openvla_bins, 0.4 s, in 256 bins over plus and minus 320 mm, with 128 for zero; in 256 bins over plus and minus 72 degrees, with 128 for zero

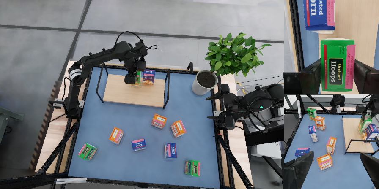R 297 60 711, -82 16 55, 9 -91 40, 80. L -49 -121 980, 16 41 90, -11 91 -39, 40. Camera 1016, 2 -39 -92

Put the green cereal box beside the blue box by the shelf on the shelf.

128 128 128 128 128 128 255 129 121 133 128 128 128 116
